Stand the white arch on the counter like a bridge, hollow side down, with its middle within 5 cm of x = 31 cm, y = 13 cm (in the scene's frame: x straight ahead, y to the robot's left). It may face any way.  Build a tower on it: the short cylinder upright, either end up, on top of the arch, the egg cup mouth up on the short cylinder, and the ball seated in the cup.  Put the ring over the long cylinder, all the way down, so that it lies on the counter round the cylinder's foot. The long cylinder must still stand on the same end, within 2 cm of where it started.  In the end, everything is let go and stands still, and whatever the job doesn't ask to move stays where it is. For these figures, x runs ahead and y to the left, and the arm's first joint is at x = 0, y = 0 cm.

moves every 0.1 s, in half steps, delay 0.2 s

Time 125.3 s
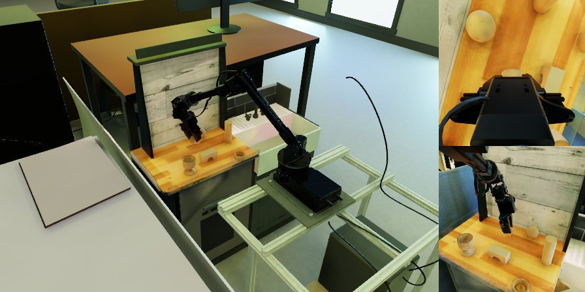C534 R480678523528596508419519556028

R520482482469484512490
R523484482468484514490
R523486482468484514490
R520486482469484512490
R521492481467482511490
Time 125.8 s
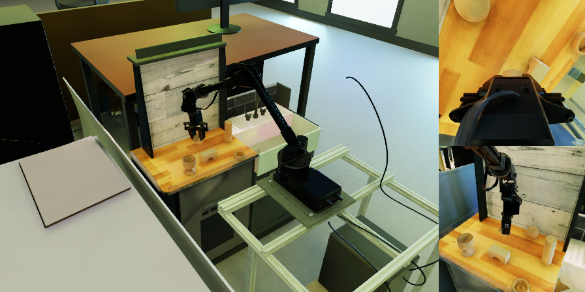C534 R483676518514598484409519536028

R525498479465482512490
R525498479466484513490
R524498480465484512490
R521500481465482512490
R516498484466482513490
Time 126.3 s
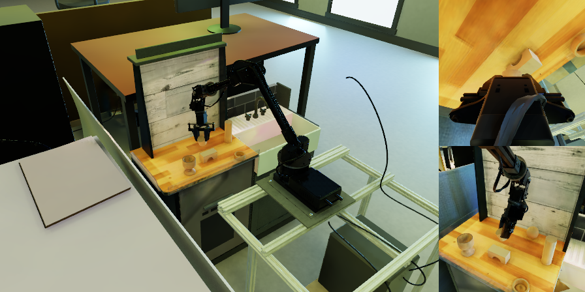C534 R487675514505591458402511514028

R516504484465482512490
R516508484464480513490
R510512490470484511490
R507514493477490508490
R506510495481490509490
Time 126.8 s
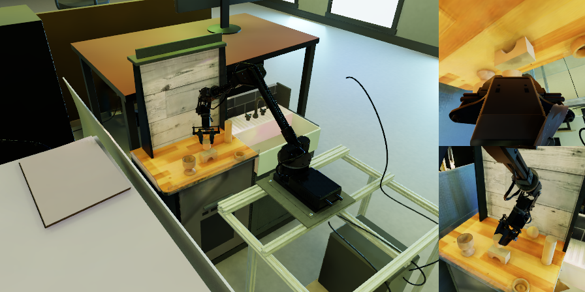C534 R491677510505578437400504497028

R505506496485492504490
R500506500492496501490
R497508500
hold
R501500498
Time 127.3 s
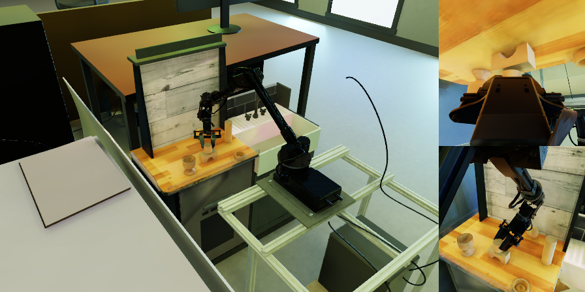C534 R491680509505573432400500493028

R501502498
hold
hold
hold
hold
hold
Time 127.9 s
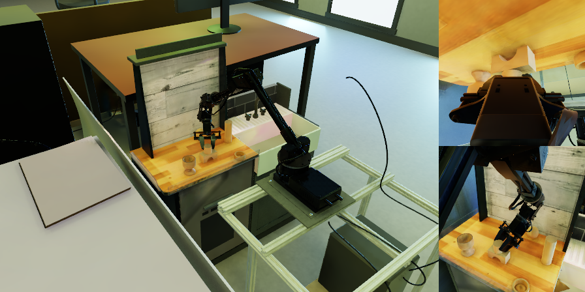C534 R491681509505572431400500492028

hold
hold
R500498500500500500515
R499498502500500500515
R498496499500500500513
R499490502
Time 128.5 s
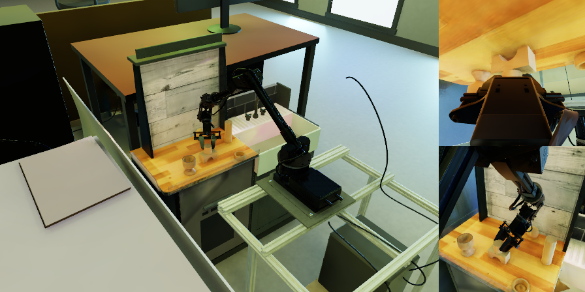C534 R491681509505572431400500492040

R500464500498494499500
R501438498497488498500
R522432503495476497500
R542434510493466495500
R555458505493464495505
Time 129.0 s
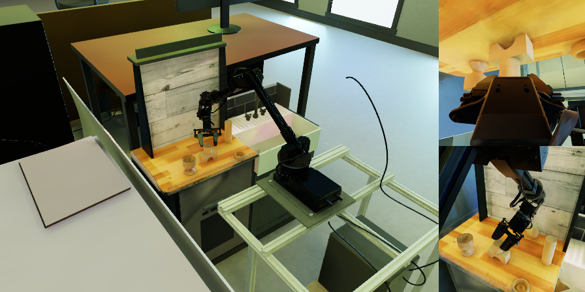C534 R494673509513567427401501484042

R566476500493466495505
R547484499495480497500
R549498500492480494505
R566506503490468493505
R570522498488466489507
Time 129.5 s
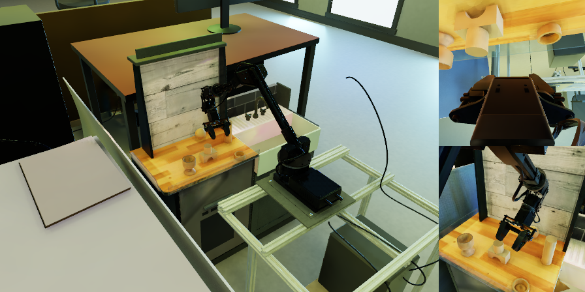C534 R506668510534563430410501457048

R560534499489470492500
R540528499492480494500
R527530497495482494500
R523534499495480494500
R520534497493482495500
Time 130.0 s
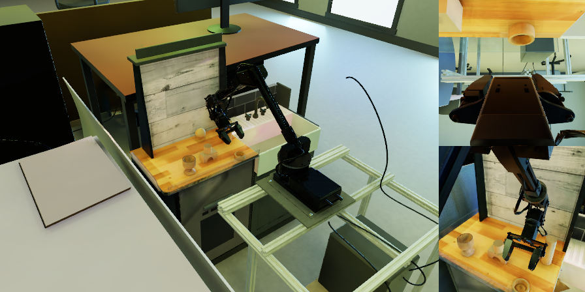C534 R519674510555554436424501435054

R518528496495486497500
R511516495498490496500
R504514498
R503516500
R502518501
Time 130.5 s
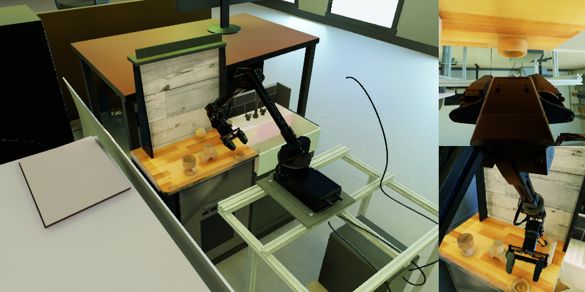C534 R521679510561550438429501430054

R502516504500494500500
R502516504
R499514504
R498510503
R498504503
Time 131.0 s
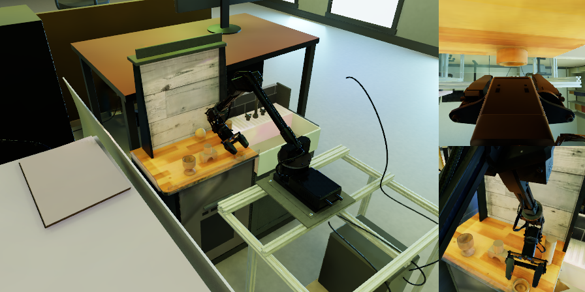C534 R522683510562548438430500429054

hold
hold
hold
hold
hold
hold
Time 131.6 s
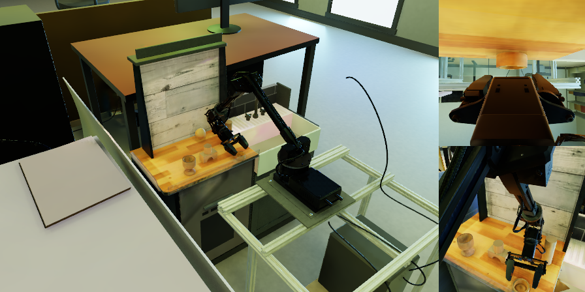C534 R522683510563548439430500428054

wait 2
R499506502503498500500
R496512502
R497514500
R501518498
R501518498
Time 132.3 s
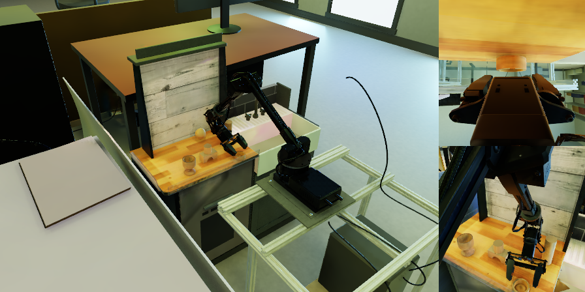C534 R521685510563550441431501427054

R501516498
R501510498
R502506497
R501504498498502499460
R501504498498502499460
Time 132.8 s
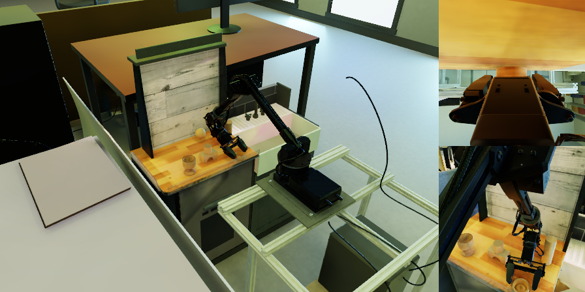C534 R522687510563550441432501427054

R501504498498500499460
R501502498500502497462
R501502498498502499462
R501502498498500499462
hold
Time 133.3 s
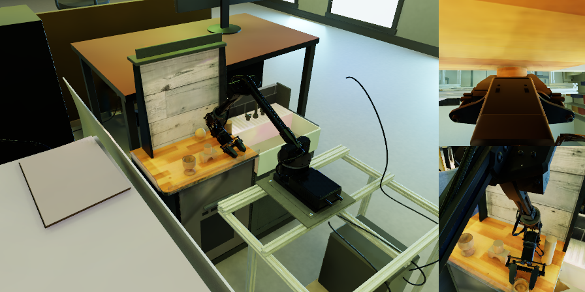C534 R521687510564550441432501427040

hold
R503478500500488497490
R503454500499476494490
R500444503500468493490
R498440503499464492490
R495442507499462492490
R494446508500462490490
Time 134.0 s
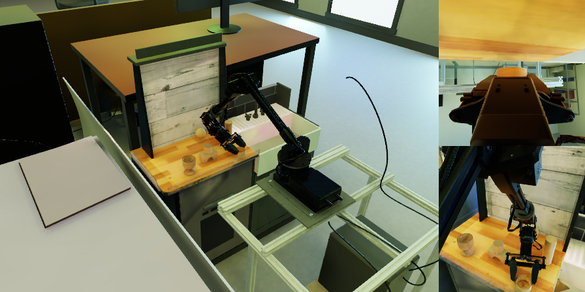C534 R522681512576547455447504415040

R490448515500462490490
R483448520498462489490
R483452524499464487490
R483454524501464488490
R480462528501464491490
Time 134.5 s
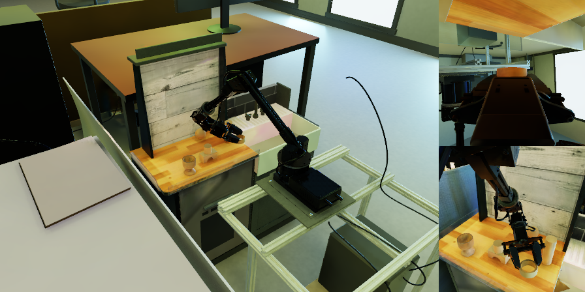C534 R521670516592536482479505402040

R478468531501464488490
R477470533502464487490
R477474535500466486490
R473478537500466486490
R473486537502468487490
